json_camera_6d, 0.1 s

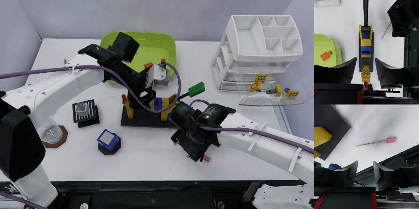R 92 148 636, 2 31 95, 73 65 -22, 53. L -26 -21 643, 69 38 62, -4 87 -49, 65. Camera 704, 3 -49 -87
{"right": {"position": [0.092, 0.148, 0.636], "rotation": [0.688, -0.694, 0.212, 0.726, 0.651, -0.224], "gripper": 0.053}, "left": {"position": [-0.026, -0.021, 0.643], "rotation": [0.723, -0.319, -0.613, -0.036, 0.869, -0.494], "gripper": 0.065}}

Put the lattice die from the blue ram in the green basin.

{"right": {"position": [0.125, 0.111, 0.614], "rotation": [0.755, -0.634, 0.169, 0.655, 0.715, -0.244], "gripper": 0.054}, "left": {"position": [-0.022, -0.012, 0.657], "rotation": [0.728, -0.310, -0.612, -0.041, 0.871, -0.489], "gripper": 0.064}}
